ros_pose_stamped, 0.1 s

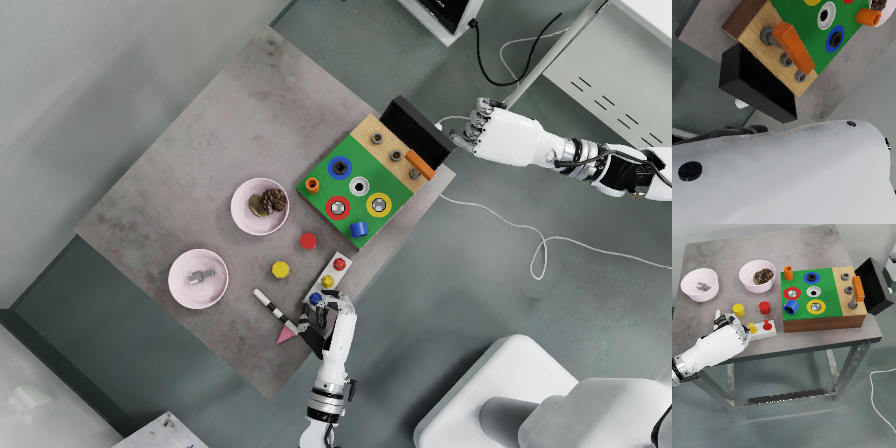R 507 -211 200, 60 22 -77, 48 67 57, 29, tips -39 125 190, -45 172 208, -50 121 152, -70 125 143, -91 131 136. L 473 170 57, 87 -16 -47, -9 -98 16, 35, tips 21 94 202, 22 164 214, 33 118 159, 55 122 155, 77 127 151. Camera 441 145 1001, 12 -11 -99, -69 -73 0
right_pose: {position: {x: 0.5068, y: -0.2111, z: 0.2005}, orientation: {x: 0.336, y: 0.878, z: 0.224, w: 0.255}}
right_gripper: {position: 0.0287}
right_thumb: {thumb_x: -0.0391, thumb_y: 0.1250, thumb_z: 0.1895}
right_index: {index_x: -0.0448, index_y: 0.1719, index_z: 0.2075}
right_middle: {middle_x: -0.0500, middle_y: 0.1214, middle_z: 0.1520}
right_ring: {ring_x: -0.0702, ring_y: 0.1248, ring_z: 0.1430}
right_little: {little_x: -0.0911, little_y: 0.1306, little_z: 0.1360}
left_pose: {position: {x: 0.4725, y: 0.1704, z: 0.0568}, orientation: {x: 0.857, y: 0.002, z: 0.506, w: 0.093}}
left_gripper: {position: 0.0345}
left_thumb: {thumb_x: 0.0213, thumb_y: 0.0936, thumb_z: 0.2019}
left_index: {index_x: 0.0221, index_y: 0.1638, index_z: 0.2140}
left_middle: {middle_x: 0.0330, middle_y: 0.1181, middle_z: 0.1592}
left_ring: {ring_x: 0.0549, ring_y: 0.1219, ring_z: 0.1547}
left_little: {little_x: 0.0766, little_y: 0.1266, little_z: 0.1508}

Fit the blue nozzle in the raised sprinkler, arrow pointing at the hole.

right_pose: {position: {x: 0.5069, y: -0.2113, z: 0.2003}, orientation: {x: 0.337, y: 0.878, z: 0.224, w: 0.255}}
right_gripper: {position: 0.0328}
right_thumb: {thumb_x: -0.0391, thumb_y: 0.1252, thumb_z: 0.1895}
right_index: {index_x: -0.0448, index_y: 0.1716, index_z: 0.2075}
left_pose: {position: {x: 0.4774, y: 0.1704, z: 0.0459}, orientation: {x: 0.858, y: 0.002, z: 0.505, w: 0.095}}
left_gripper: {position: 0.0315}
left_thumb: {thumb_x: 0.0213, thumb_y: 0.0942, thumb_z: 0.2019}
left_index: {index_x: 0.0221, index_y: 0.1633, index_z: 0.2140}
